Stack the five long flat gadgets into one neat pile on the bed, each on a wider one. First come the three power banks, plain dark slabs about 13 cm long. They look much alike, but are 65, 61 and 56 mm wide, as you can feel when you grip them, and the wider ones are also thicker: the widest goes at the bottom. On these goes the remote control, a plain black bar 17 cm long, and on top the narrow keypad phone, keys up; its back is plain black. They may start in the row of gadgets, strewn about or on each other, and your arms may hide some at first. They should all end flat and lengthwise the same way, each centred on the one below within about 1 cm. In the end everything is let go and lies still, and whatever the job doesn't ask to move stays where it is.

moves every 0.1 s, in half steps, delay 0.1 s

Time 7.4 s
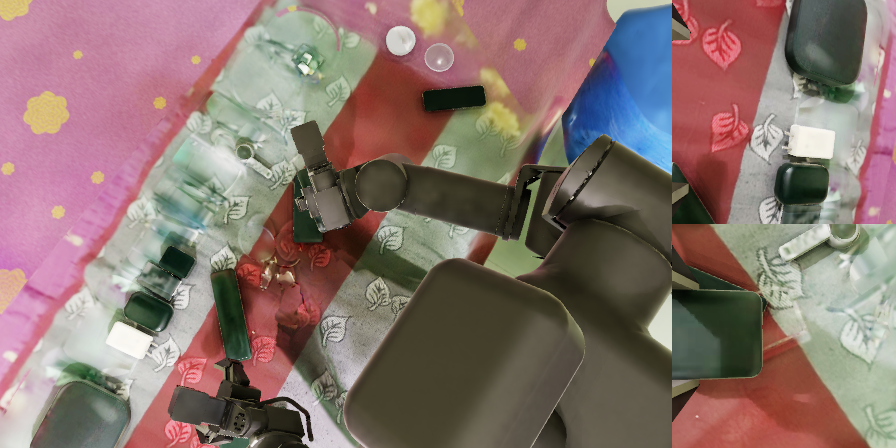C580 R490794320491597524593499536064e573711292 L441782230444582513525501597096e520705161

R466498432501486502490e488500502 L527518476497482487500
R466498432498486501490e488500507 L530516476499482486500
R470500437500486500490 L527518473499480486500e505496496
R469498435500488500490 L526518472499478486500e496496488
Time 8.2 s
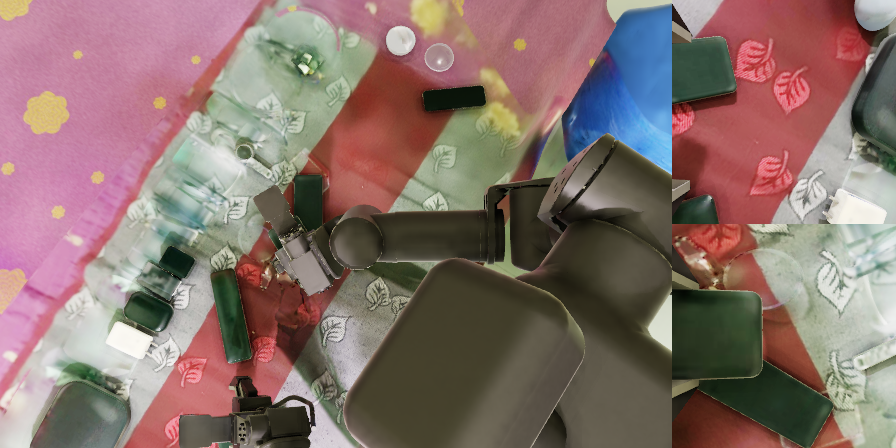C580 R478793293487597522585500553064e566712288 L452788220460592498495500600092e523704161

R470502437501488502490 L526518474500482487500
R479502458498492501490 L519510485501490492500
R486516473498494501490e477498510 L516510485501490492500e487496480
R489528480e474496516 L515510483501488492500e477496475
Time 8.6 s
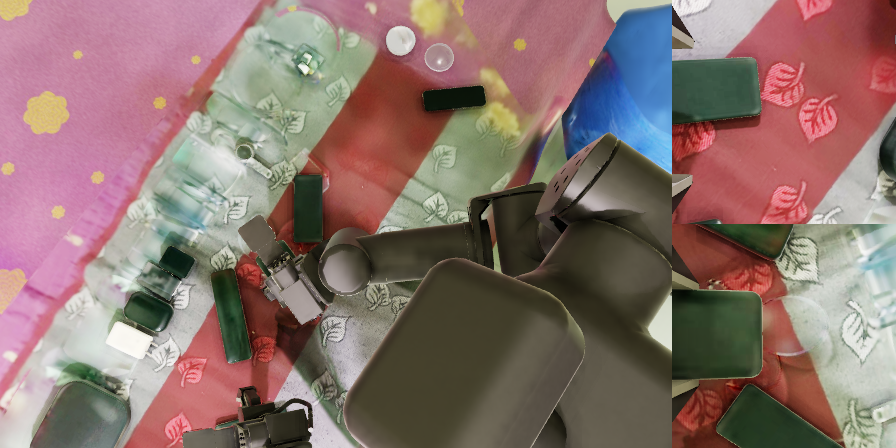C580 R473794283485597520581500559064e561712286 L456791216468595495483500599088e522703159

R488528479502494499490 L514510486501492494500
R492516486 L511506494500494497500
R492514493 L511506491501494494500e479496481
R497518500 L511506491501494494500e473496476
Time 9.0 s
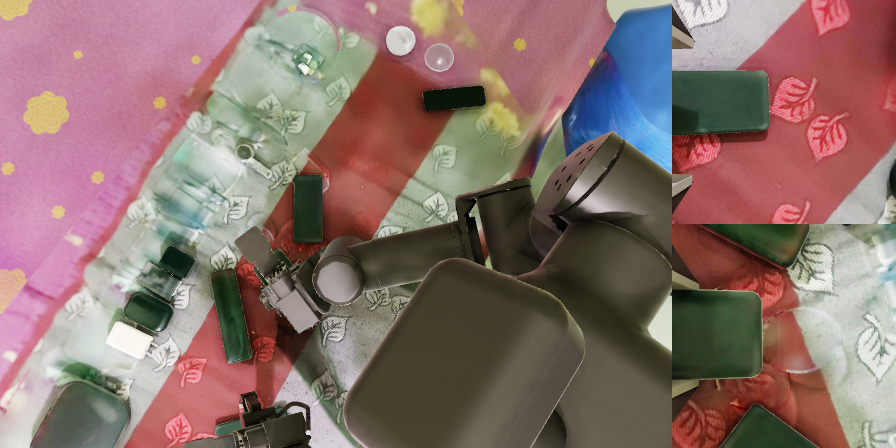C580 R472799280485597520579500561064e557712287 L458792214472596493477500597088e520702156

R497516500e487496518 L507506492500496497500
R497512500e486496521 L509504498
R495508504 L506502498e482498487
R498510501 L504502499e475498484
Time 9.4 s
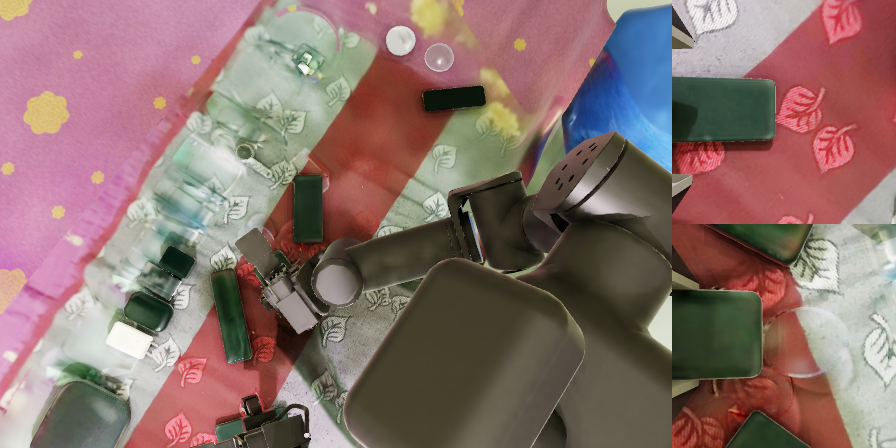C580 R472802280485597520579500561064e555712289 L460793213474596493474500596088e517702153

R499512498
R497512500
R497508500e487496516
R497504500501500502519e490496516 Le484500492
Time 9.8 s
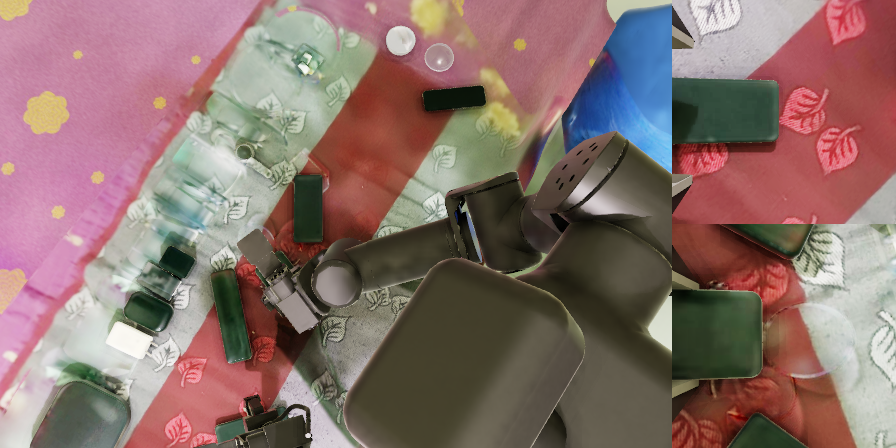C580 R472804280485597520580500560064e554711289 L460793213475597493474500597088e514701151

R497500502503498500519 Le484500492
R498500501500500500515
hold
hold
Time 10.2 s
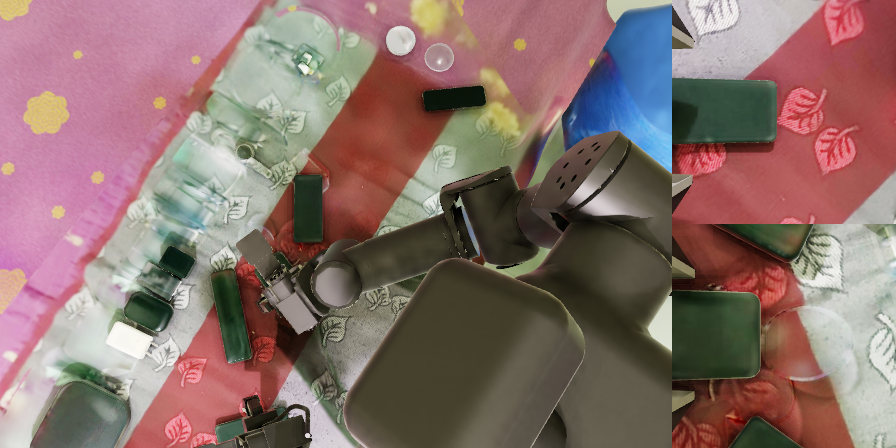C580 R472804280484597520580500561081e553711291 L460793213474596493474500597088e513701151

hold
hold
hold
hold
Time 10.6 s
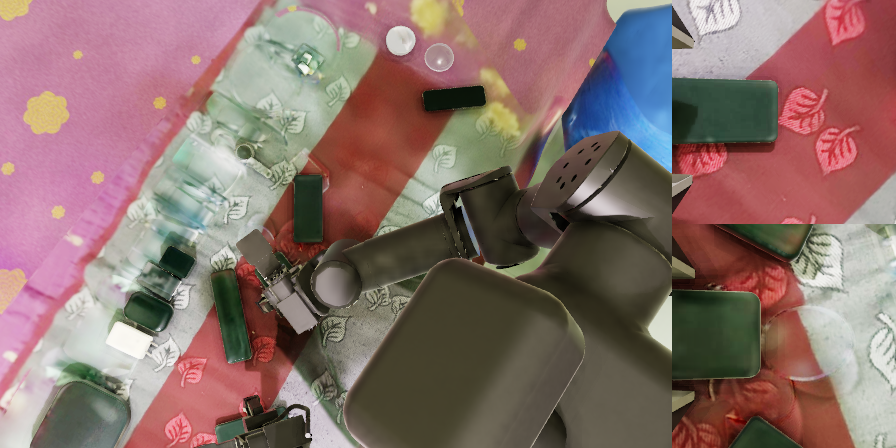C580 R472804280484597520580500561081e553711291 L460793213475597493474500597088e513701151

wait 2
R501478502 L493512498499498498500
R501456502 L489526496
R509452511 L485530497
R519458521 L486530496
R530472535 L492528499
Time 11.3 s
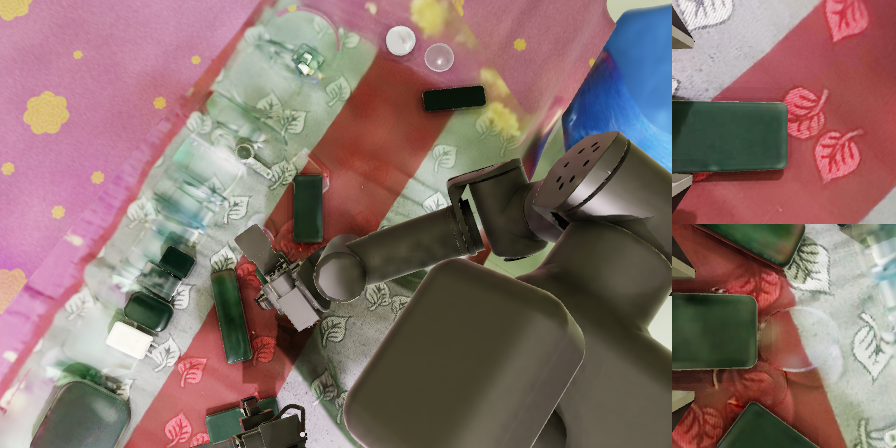C580 R473797282484597520580500561081e557711295 L458798212475597492473501596088e511703152

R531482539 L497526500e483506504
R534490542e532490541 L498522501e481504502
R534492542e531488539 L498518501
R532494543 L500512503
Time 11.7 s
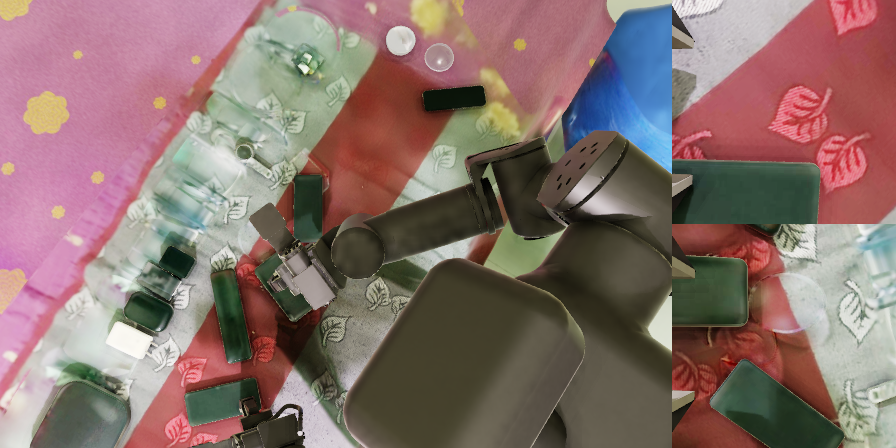C580 R479793290485597520580500560081e564709301 L457803211475597492473501596088e508704153

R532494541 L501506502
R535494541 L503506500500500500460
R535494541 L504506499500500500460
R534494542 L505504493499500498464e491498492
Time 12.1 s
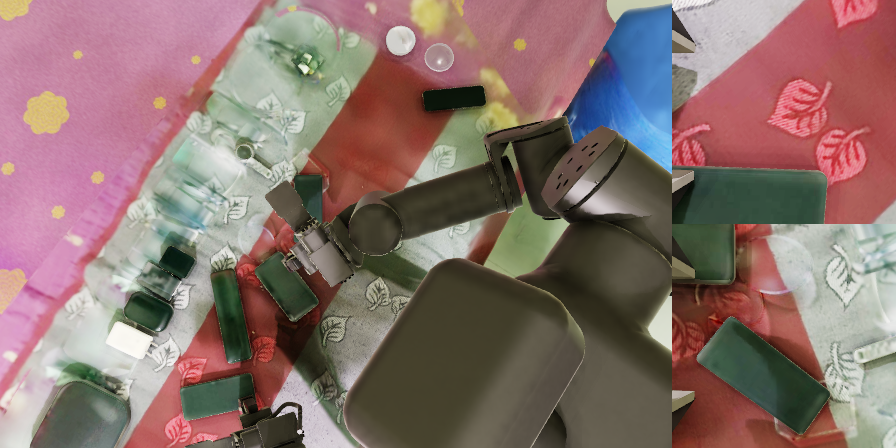C580 R486792298484597520580500560081e571707308 L457803214475597494473499596075e507704154

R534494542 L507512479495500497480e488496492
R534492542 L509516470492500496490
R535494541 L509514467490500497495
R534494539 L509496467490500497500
